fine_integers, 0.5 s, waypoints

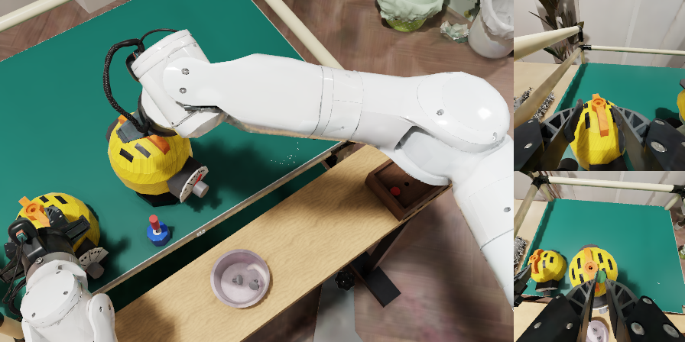R 588 2 265, 47 5 -88, 10 -99 -1, 18. L 591 249 145, 86 3 -52, 6 -100 5, 44. Camera 141 101 964, 36 -23 -90, -54 -84 0
58789,237,26511,-30134,-1565,-7572,1791,59136,24948,14481,27234,1185,15397,4408

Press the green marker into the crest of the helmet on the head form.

60469,2328,25388,-30059,-1946,-7557,0,59136,24950,14482,27234,1171,15412,4440
